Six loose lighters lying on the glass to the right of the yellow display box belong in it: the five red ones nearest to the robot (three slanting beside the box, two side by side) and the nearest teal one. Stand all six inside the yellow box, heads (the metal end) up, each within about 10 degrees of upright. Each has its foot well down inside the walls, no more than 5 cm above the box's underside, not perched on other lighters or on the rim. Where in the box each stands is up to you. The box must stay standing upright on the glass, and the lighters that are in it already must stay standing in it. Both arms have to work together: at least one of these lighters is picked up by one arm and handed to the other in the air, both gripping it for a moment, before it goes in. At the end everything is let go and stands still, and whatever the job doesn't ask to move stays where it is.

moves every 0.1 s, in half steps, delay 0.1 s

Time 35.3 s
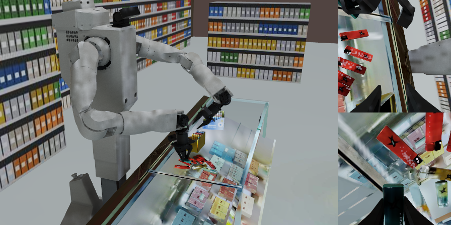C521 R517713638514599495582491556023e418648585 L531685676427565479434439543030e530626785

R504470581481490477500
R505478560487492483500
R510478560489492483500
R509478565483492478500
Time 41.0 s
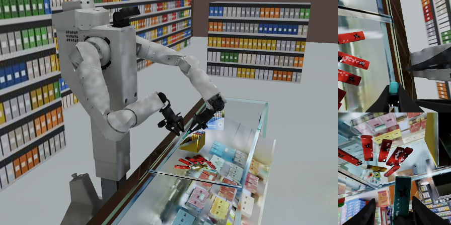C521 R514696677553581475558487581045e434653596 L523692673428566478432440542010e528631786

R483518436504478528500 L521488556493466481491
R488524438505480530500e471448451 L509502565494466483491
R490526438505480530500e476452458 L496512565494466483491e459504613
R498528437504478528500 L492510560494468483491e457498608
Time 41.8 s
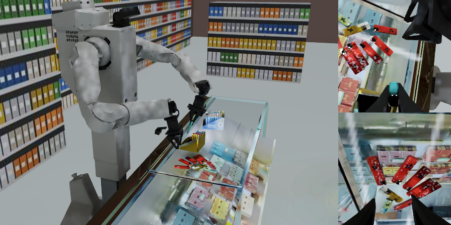C521 R509707658520598496530498595045e425639582 L527687689469577444406469510010e514632822

R499544456505478530500 L487518558494468483491e448482583
R498550465505482526500 L495508555493468481491
R499552475504484522500 L502506552492468477491
R499538492502490512500 L492520552491468482491
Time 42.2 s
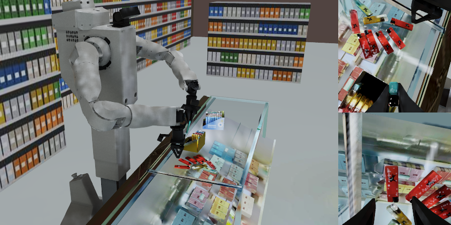C521 R509716649501600500517500599045e427637581 L526689699493577436402482489010e504631837

R499524503 L485528552492468484491
R497514503 L491536540494468483491
R496512501 L499538526494470483491
R496510500e506490498 L498528511494480489491
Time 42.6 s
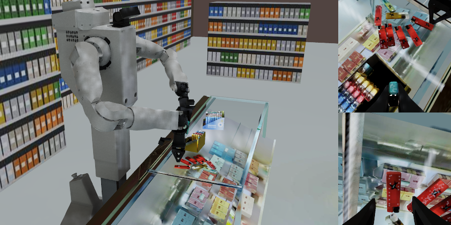C521 R509720649498600501513499599045e429638582 L526695707518572433406494468010e494631846

R498508501e508488497 L496524501495488493491
R502504499 L498522494497490492491
R506500500 L505520492497490492491
L503518490496492495491
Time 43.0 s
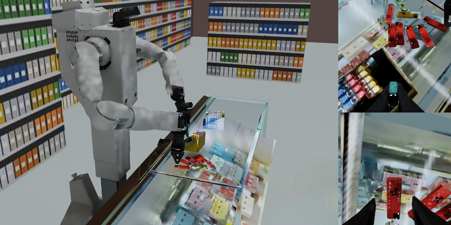C521 R508722649497600501513499599045e429637582 L526699707529569434409499459010e492634847

L500514496497494499491
L501512497
L503512497
L505514496
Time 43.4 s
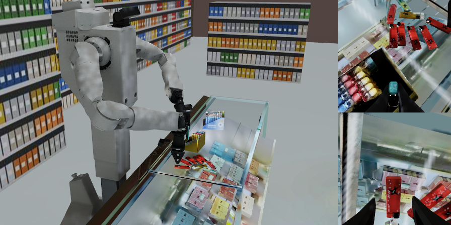C521 R508722649497600501513499599045e429637582 L526702707532568434410499456010e491637845

R499502498 L502516495
R499502498 L502508495
L503504497
hold
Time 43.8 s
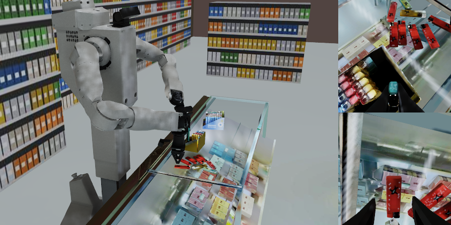C521 R508722649498600501513499599045e429637582 L526704706532568434410499456010e491638844

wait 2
R500512500 L502510489
R500524500 L502522478499502498491
R501532502 L501532478
R498534505 L499534485499502498491
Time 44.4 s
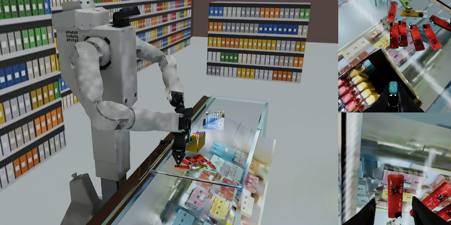C521 R509724649498600501514499599045e430638583 L527707704532568434410500456010e492640843

R498524505 L500524494
R497516503 L499520498
R499512503 L499518498
R499510503 L499518498
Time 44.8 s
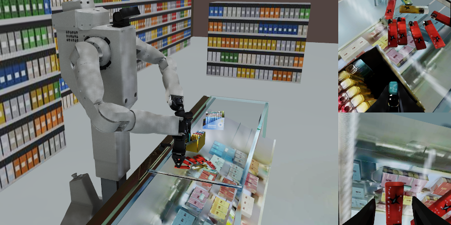C521 R509728649498600501514499599045e430639584 L527711702533568434410501457010e492643840

R497510503 L498516501
R497510503 L500512500
R498512501 L500514500
R496510501 L500510500
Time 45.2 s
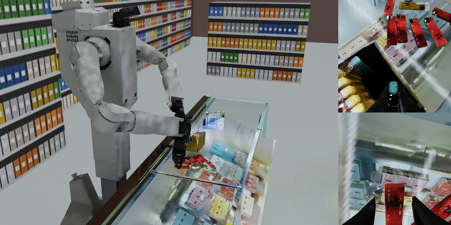C521 R510729649498600501514499599045e430640584 L527714702533568434410501457010e492643840

R497508503 L498506501500500500514
R497508503 L499500498498500501513
R499508503500500500474 L499500498498500501511
R497506503501500502474 L500500500
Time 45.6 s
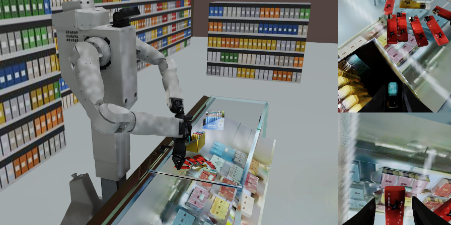C521 R510730649498600501514499599039e430641585 L527715702532567434410501457021e492644840

R497506503501500502486
R497504503
R497504503
R496504501
